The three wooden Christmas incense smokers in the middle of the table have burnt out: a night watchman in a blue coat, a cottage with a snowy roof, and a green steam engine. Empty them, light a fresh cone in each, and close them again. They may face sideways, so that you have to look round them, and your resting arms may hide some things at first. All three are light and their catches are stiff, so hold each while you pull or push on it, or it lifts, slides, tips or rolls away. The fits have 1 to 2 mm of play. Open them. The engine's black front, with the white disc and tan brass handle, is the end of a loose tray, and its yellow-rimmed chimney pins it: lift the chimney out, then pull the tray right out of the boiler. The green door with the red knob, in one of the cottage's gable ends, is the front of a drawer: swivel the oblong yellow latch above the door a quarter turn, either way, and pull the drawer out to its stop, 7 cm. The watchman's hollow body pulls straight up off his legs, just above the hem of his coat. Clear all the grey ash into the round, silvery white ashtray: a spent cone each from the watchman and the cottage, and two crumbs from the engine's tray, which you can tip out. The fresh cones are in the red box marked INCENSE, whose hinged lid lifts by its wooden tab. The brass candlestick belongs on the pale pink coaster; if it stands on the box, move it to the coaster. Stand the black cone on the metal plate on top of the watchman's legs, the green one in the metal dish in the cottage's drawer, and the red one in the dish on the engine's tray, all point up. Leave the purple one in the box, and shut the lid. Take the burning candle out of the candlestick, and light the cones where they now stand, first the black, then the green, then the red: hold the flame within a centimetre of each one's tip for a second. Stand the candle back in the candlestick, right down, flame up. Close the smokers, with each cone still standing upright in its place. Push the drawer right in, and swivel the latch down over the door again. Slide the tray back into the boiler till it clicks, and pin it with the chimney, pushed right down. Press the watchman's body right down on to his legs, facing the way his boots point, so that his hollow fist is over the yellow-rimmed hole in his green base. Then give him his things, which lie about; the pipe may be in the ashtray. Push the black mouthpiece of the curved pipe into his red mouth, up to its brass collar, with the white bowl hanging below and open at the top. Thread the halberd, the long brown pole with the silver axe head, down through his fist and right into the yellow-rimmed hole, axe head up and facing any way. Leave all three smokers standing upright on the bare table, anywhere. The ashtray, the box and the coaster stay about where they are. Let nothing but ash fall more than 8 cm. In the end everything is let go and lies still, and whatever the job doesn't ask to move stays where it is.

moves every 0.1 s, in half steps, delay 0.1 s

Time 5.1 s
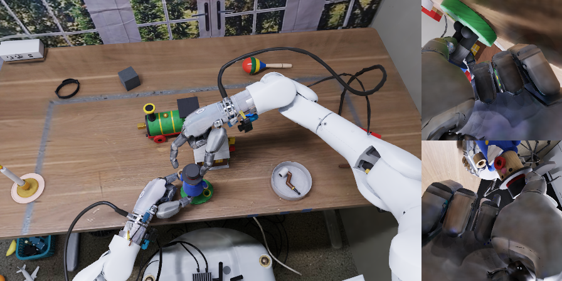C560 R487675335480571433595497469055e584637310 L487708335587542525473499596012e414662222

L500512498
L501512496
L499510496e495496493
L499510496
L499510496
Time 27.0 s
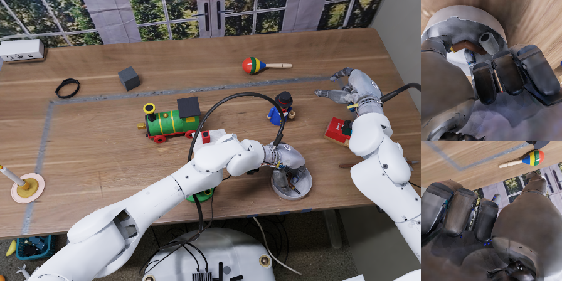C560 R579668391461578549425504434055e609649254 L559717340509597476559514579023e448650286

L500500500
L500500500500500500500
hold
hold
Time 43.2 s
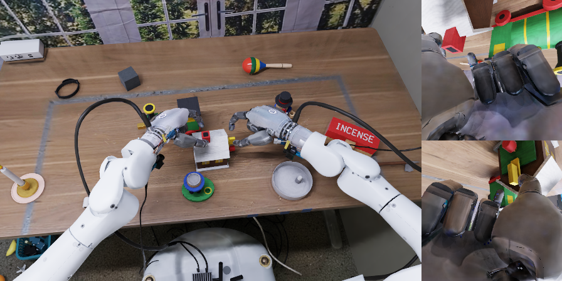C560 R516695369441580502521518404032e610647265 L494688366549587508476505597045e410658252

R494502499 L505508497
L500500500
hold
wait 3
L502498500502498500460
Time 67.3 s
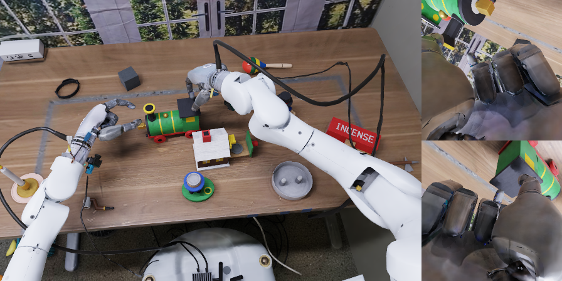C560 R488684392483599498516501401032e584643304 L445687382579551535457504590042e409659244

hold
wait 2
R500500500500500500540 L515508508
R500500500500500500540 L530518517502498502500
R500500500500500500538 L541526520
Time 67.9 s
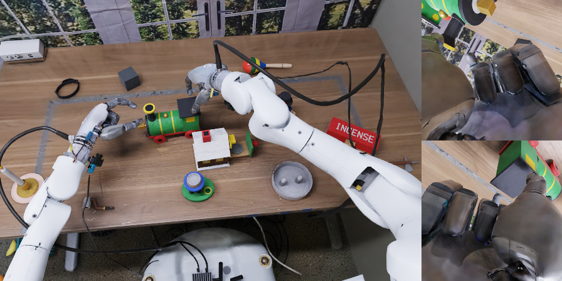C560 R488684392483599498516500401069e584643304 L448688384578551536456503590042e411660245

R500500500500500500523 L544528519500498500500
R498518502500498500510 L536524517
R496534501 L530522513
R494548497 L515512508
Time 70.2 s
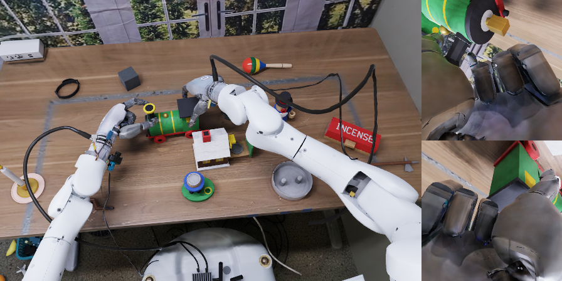C560 R486697392483599497517500402091e581646302 L456693388578551537455503589042e416662249

R500500500500500500460
R500502500500500500460
R500502500500500500460
R502502500500500500460
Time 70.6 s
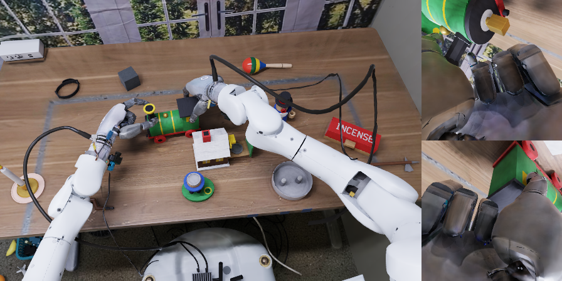C560 R486697392483599497517500402057e581646302 L456693388578551537455503589042e416662249

R502502500500500500460
R502502500500500500460
R504508501
R504508501
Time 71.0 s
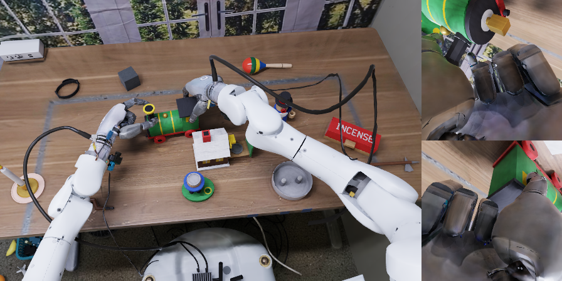C560 R485697392483598497518500402057e581646302 L456693388578551537455503589042e416662249

R506506501
R506506501
R506504501
R506502501
R506502501
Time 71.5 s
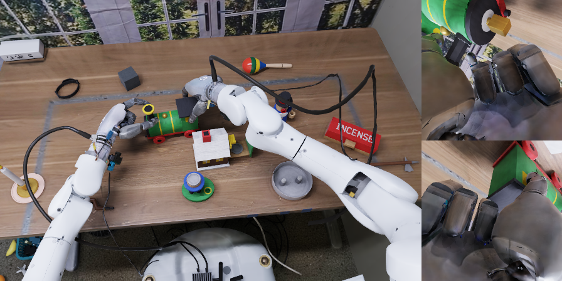C560 R485697392483598497518500402057e581646302 L456693388578551537455503589042e416662249

R506500501
R504500501
R504502501
hold
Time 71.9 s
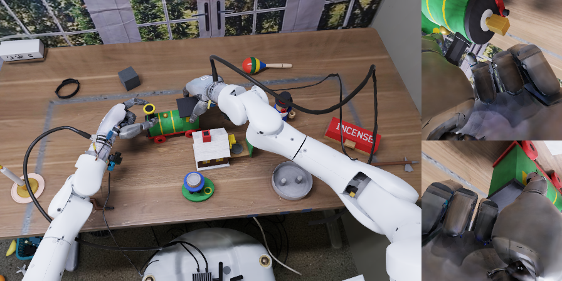C560 R486697392483598497518500402057e581646302 L456693388578551537455503589042e416662249

hold
R502502500 L500500498502496500460
R502504500 L499500496502492500460
R502504500 L497502495500494500488
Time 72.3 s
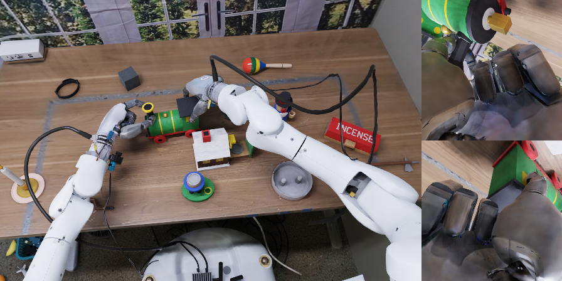C560 R486697392483598497518500402057e581646302 L456693388577551539454502589014e416662249

R502504498 L496502497500498500488
R502506498 L498502498500500500488
R502506500
R504506501
R504504499
R504502499
R504502501
R504502501
R504504501
R504504501
R504504501
R504504501
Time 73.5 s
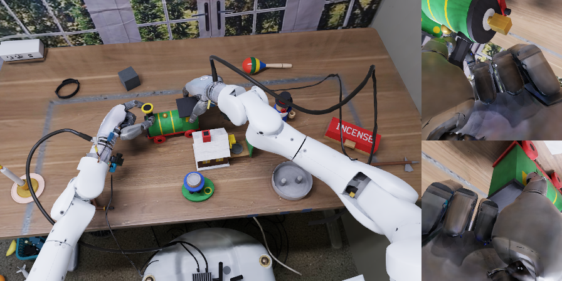C560 R485697392483598497518500402056e581646302 L456693387576550540453502588014e417662248

R504506501
R504506501
R504504501
R504502501
R504500501
R504500501 L500496500
R504500501 L500492500
R504500501 L500486500
R504500501 L500478502
R504500503 L499468504
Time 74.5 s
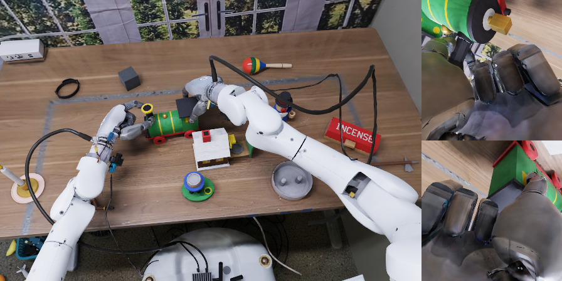C560 R485697391483598497518500402056e581646302 L456693387576552539453503588014e416662247

R505500505 L501456506506500499490
R505500505 L502446510510500498490
R507500505 L502438516510500499490
R507500505 L502446514510500499490
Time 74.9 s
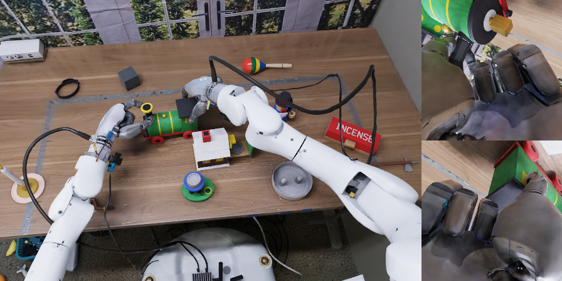C560 R485696391483598496518500402056e581646302 L456691387576552539452503588014e416662246

R505500505 L500454512510500498490
R505500505 L498462512508500497490
R506500503 L498464512508500497490
R505500505 L498464512508498497490
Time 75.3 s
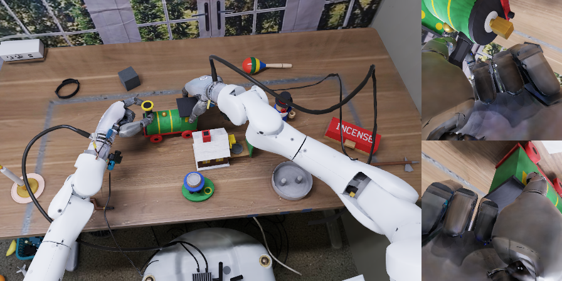C560 R485696391483598497518500402056e581646302 L456689387576552539453502588013e415662246

R505500505 L498464512508498497490
R505498505 L498464512507498497490
R506500503 L498466512506500499490
R506500503 L496466512508500499490
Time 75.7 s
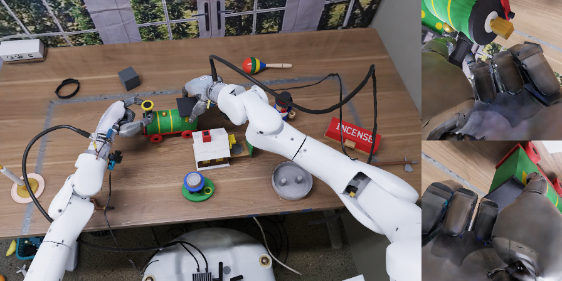C560 R485696391483598497518500402056e581646302 L456689387576552539453502588013e415662246

R506498503 L496466512508500497490
R505500505 L496466512507498497490
R505500505 L496468512507498497490
R503500505 L496468512506498499490
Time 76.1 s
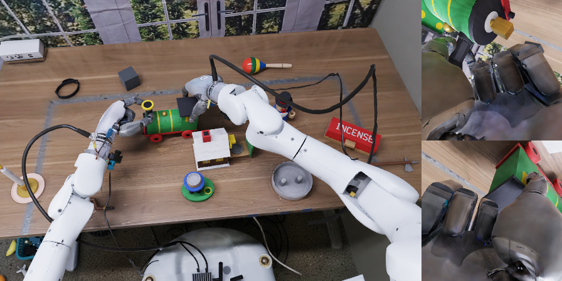C560 R485696391483598497518500402056e581646302 L456689387576552539453502588013e415662246

R504500503 L496468512506498499490
R506500503 L496468512508500497490
R506500503 L497468510508500497490
R503500505 L496470512506498499490
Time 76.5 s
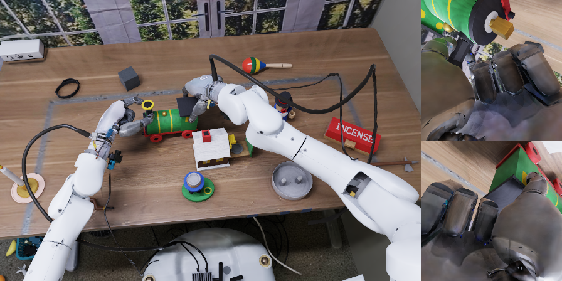C560 R485696391483598497518500402056e581646302 L456688387576552539453502588013e415662246

R503500505 L496470512506498499490
R504500503 L496470512507498497490
R506500503 L497470510507498497490
R504500503 L497470510507498497490
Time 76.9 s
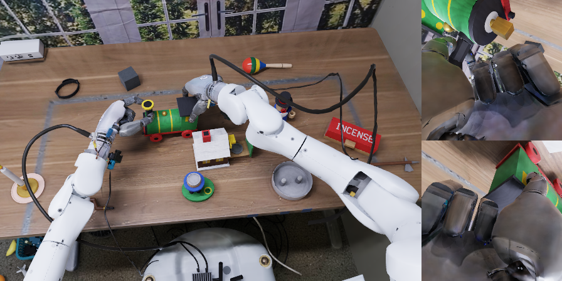C560 R485696392483598497518500402056e581646302 L456688387576552540453502588013e416662246

R504500503 L494478511507500497490
R503500505 L494486513508500497490
R503500505 L494494515508500497490
R504500503 L494500515507498497490
R500500502 L492496515
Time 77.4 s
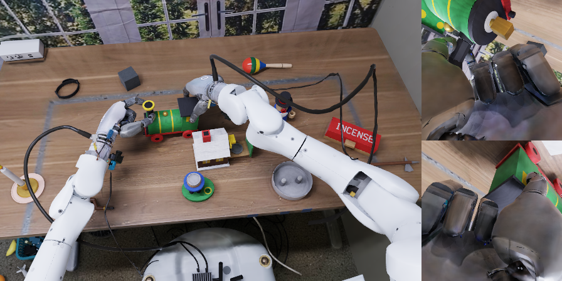C560 R486696392483599496517499402056e581646302 L457690387577549540454500589013e416662248

R498502502 L488492512
R496500501 L486488512
R496502499 L488488510
R496502499 L488488510
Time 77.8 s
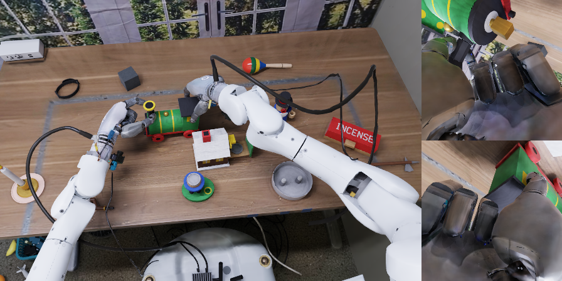C560 R486697392483599497517500402056e581646302 L457690388577549540454500589013e417662248

R498502500 L488488510
L489488508
L491488509
L491488509
L491488509
L491488509
R498500498 L491488509
L491488509
L491488509
R500500498500500500538 L491488509
R500500498500500500538 L491488509
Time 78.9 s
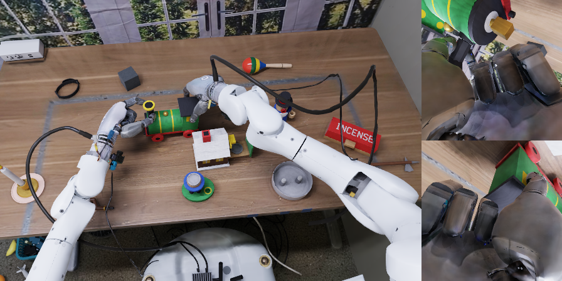C560 R486697392483599497517500402058e581646302 L457690388577549540454500589013e417662248

R498500498500500500529 L493488507
R496496499502498500505 L506498499
R496496499 L509502495
R496496499 L508504497
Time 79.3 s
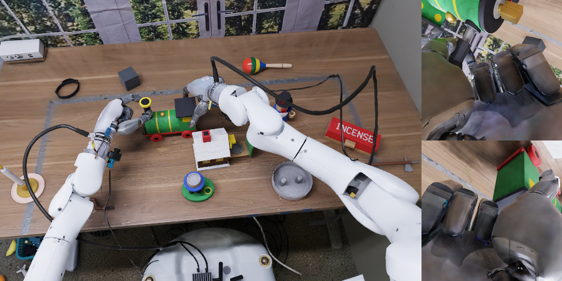C560 R487697392483599497517500402090e581646302 L455688390576548542452499588013e416662249

R496496499 L508504497
R496496499 L509504495
R496496499 L509504495
R484492498500502498500 L509508495
R472488498501504494500 L509510495
R452486495501504490500 L509514495
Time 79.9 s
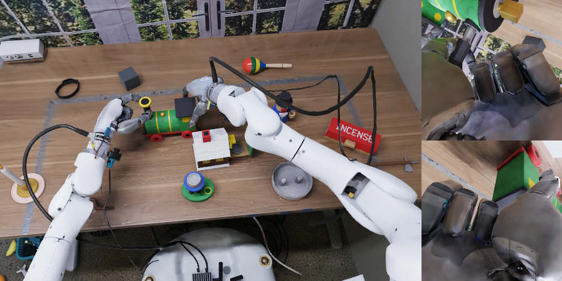C560 R485697392485599497516500401090e579646303 L454688390576548543452498588013e416662249

R446490496502504486500 L509516495
R444494496502504486500 L509518495
R446494496502506486500 L509518495
R456496498502506486500 L509520495
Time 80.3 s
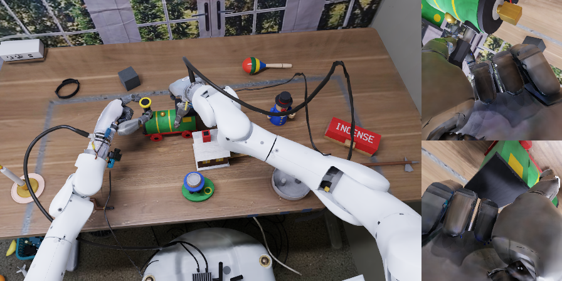C560 R474696391495600499511500401090e567645307 L455689390577548543452498588013e417662250

R462496498504504488500 L507522495
R484498502503502494500 L511512496
R494498501 L511506496
L511506496
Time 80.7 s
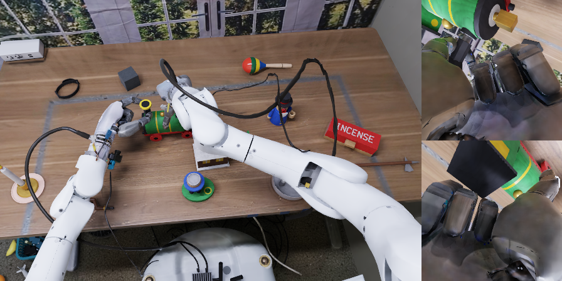C560 R469696390500600501510501401090e560644309 L454691390576548543452499588013e417662250

L511506496
L511506496
L511504496
L511504496
L508504497
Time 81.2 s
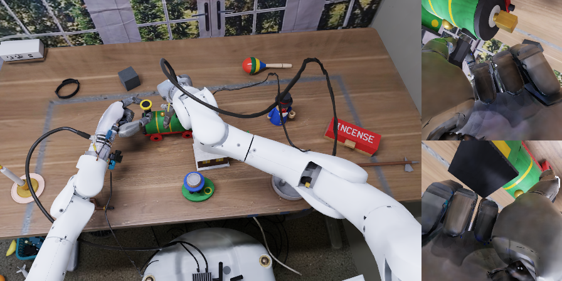C560 R469695391500600501510501401090e560644309 L455691390577548543452499588013e417662250

L507504497
L507504497
L507504497
L507504497
L507504497
L507504497
L505502497
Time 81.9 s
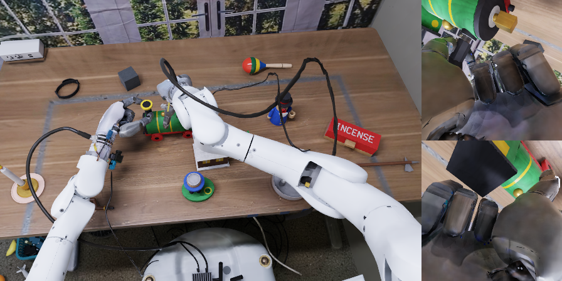C560 R469695391500600501510501401090e560644309 L455691390577548542452499588013e417662250

L502502498
hold
hold
hold
R500500500500500500460
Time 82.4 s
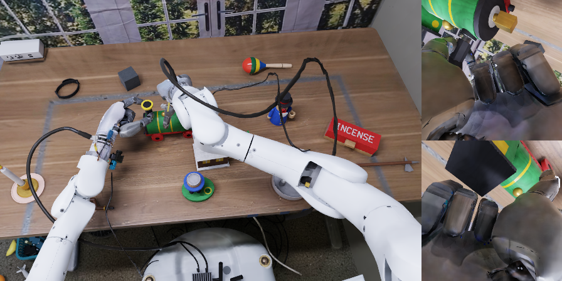C560 R469695391500600501510501401090e560644309 L455691389577548542453499588013e417662250

R500500500500500500460
R500500500500500500479
R500500500500500500495
hold
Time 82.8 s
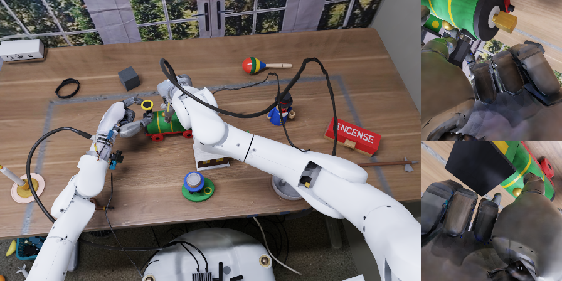C560 R469695391500600501510501401046e560644309 L455691389577548542453499588013e417662250

hold
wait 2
R500504498500504500500
R499508496500508500500
R499512494498510500500
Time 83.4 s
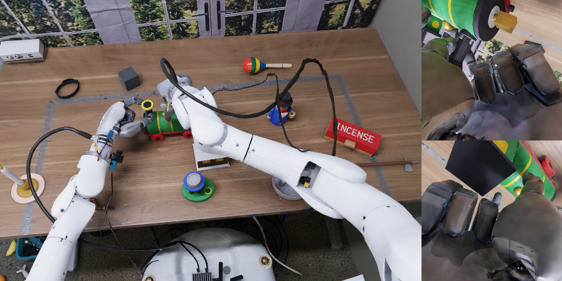C560 R469695391500600501508501400044e559644309 L456691389577548542453499588013e417662250

R499516492498510500500
R501518496
R501520496
R503514496
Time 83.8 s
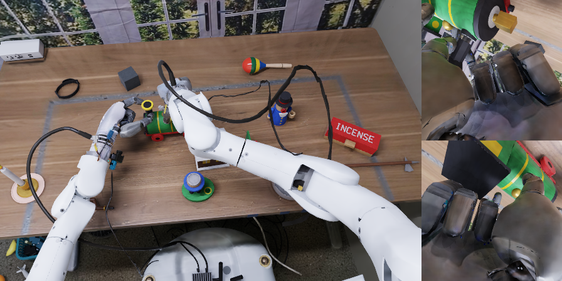C560 R469697390500600501502501400044e556645308 L456691389577548542453499588013e417662250

R501508496
R499506496
R499504496
R501504496
R501504496
R501504496
R501504496
R501504496
R502504498
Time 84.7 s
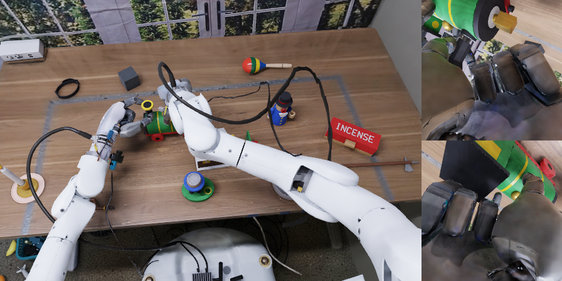C560 R469698390500600500502500400044e556645308 L455691389577548542453499588013e417662250

hold
hold
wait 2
R500504500
R500512500
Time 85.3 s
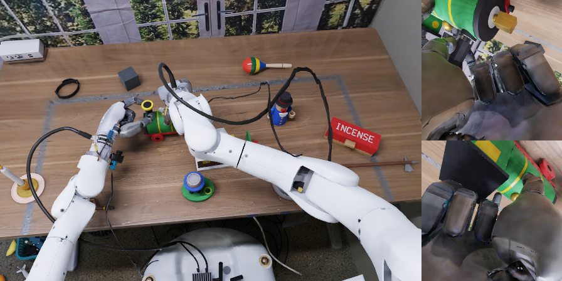C560 R469698390500600500503500400044e556645308 L456691389577548542453499588013e417662250

R500512500
R502512498
R506512499 L504500499
R506510499 L504500499
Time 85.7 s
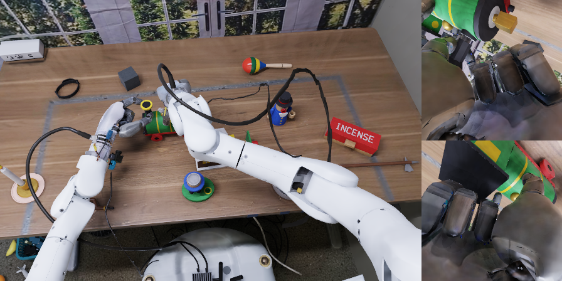C560 R468698390499600501503501400044e556646308 L455691390577549542452499588013e417662250

R506508499 L504500499
R506506499 L504500499
R506506499 L504500499
R506508499 L504500499
R504508499
R504510499
R504510499
R504510499
R504510499
R506508499
R506508499
R504508499
R504508499
R506508499
R506508499 L502500502496500499490
R504508499 L501500504492500499490
R504508499 L497496504494500499490
R502506498 L494490497
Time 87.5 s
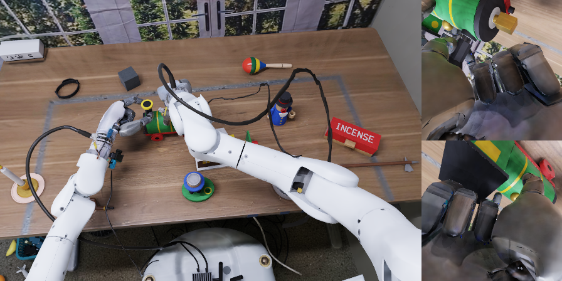C560 R468698390499600501503501400044e556646308 L455691390577549541452502588013e417662250

R502506498 L493480495
R504506499 L494470497
R504506501 L496462501
R504508501 L494460501
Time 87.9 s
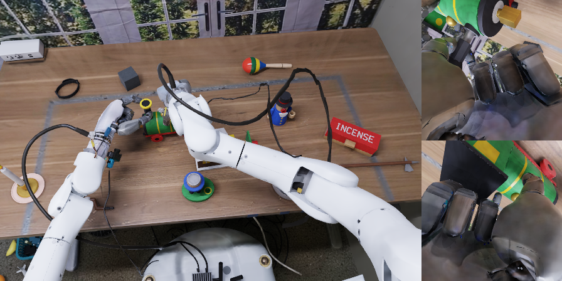C560 R468698390499600501503501400044e556646308 L455687389577549539453503588013e416662248

R504508501 L492476503
R506510501 L483492504
R506510501 L485498504
R506512499 L485498506
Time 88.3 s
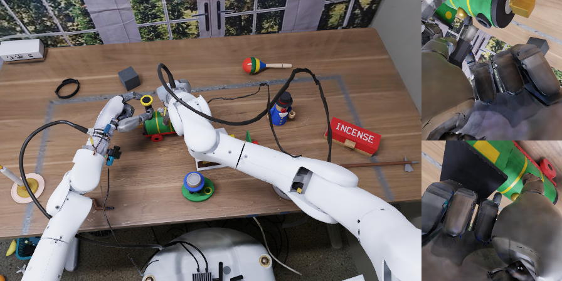C560 R468698390499600501503501400044e556646307 L456684388578549539454503589013e415662247

R506512499 L485498506
R506512499 L485498506
R508512499 L485498506
R508512499 L485498506
